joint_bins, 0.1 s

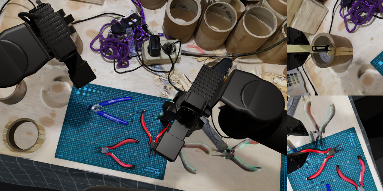R joints -44 -38 75 -117 32 4 89, 258 -34 63, -17 6 -98, 35 94 0, 36. L joints -67 65 -91 -126 -56 22 -86, 437 302 152, 39 35 -85, -68 73 -2, 17. Camera 158 24 851, 20 4 -98, 18 -98 0

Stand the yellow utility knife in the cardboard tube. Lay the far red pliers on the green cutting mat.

122 125 132 125 125 130 126 119 130 127 127 130 127 129 130 0
